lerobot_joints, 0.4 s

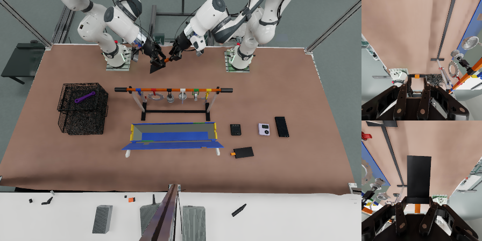R joints 69 -25 -12 -150 32 153 120, 256 -77 322, 1 58 -81, -100 0 -1, 67. L joints -79 -11 17 -130 -28 149 -132, 259 -32 372, 0 -58 -82, 100 -1 1, 39. Camera 868 27 1050, -31 0 -95, -1 100 0
{"right_j1.pos": 69.1, "right_j2.pos": -24.8, "right_j3.pos": -11.8, "right_j4.pos": -150.3, "right_j5.pos": 32.3, "right_j6.pos": 153.5, "right_j7.pos": 119.5, "right_grip.pos": 76, "left_j1.pos": -78.6, "left_j2.pos": -10.7, "left_j3.pos": 17.4, "left_j4.pos": -130.3, "left_j5.pos": -27.8, "left_j6.pos": 148.8, "left_j7.pos": -131.8, "left_grip.pos": 45}

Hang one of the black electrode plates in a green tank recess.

{"right_j1.pos": 69.1, "right_j2.pos": -24.8, "right_j3.pos": -11.8, "right_j4.pos": -150.3, "right_j5.pos": 32.3, "right_j6.pos": 153.5, "right_j7.pos": 119.5, "right_grip.pos": 30, "left_j1.pos": -79.2, "left_j2.pos": -9.5, "left_j3.pos": 17.3, "left_j4.pos": -130.4, "left_j5.pos": -29.4, "left_j6.pos": 150.2, "left_j7.pos": -130.9, "left_grip.pos": 45}
